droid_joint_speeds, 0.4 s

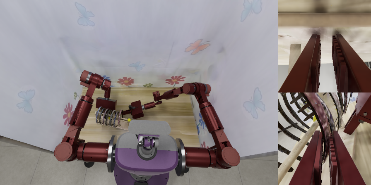R joints 5 104 109 69 -104 -63 53, 332 174 121, -27 95 -18, 86 15 -49, 5. L joints 165 -103 -67 -71 -18 -79 -158, 327 334 30, -72 10 -69, -15 -99 1, 9. Camera -93 37 1231, 49 1 -87, 5 -100 1

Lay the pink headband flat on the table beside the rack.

[0.21, -0.15, 0.19, 0.19, -0.15, 0.10, 0.10, 1.00, 0.00, 0.00, 0.00, 0.00, 0.00, 0.00, 0.00, 0.91]
